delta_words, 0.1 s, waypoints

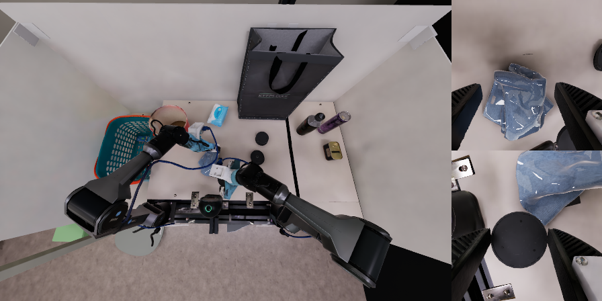R -4 610 41, -33 94 2, 29 8 95, 74. L -90 616 184, 36 93 5, 92 -35 -20, 93. Camera 690, 0 96 28, 100 0 0

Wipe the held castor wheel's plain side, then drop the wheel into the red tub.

R left 29 up 40 away 19 cw 7 tipleft 9 close 19 L left 6 up 39 near 4 tipaway 1 ccw 2 tipright 6 open 1
